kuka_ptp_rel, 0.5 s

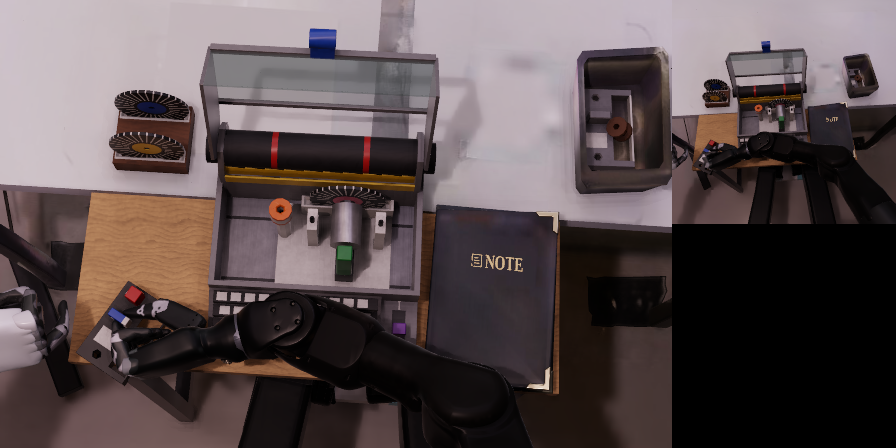R joints -62 7 80 43 -121 10 -42, 407 220 50, 55 64 -54, -76 65 -1, 9, tips -28 96 159, -33 131 172, -34 100 113, -51 109 108, -69 116 101. L joints -42 76 -70 9 93 -1 59, 418 305 92, 76 -17 -62, -21 -98 1, 37, tips -11 106 153, -10 169 148, 8 124 97, 22 122 94, 44 125 93. Camera 157 -28 1267, 28 -1 -96, -2 -100 0

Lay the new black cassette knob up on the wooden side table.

R: PTP_REL {A1 1.57, A2 1.70, A3 0.47, A4 4.80, A5 -0.60, A6 2.72, A7 -2.33}
R: GRIP(0.0)
L: GRIP(42.3)
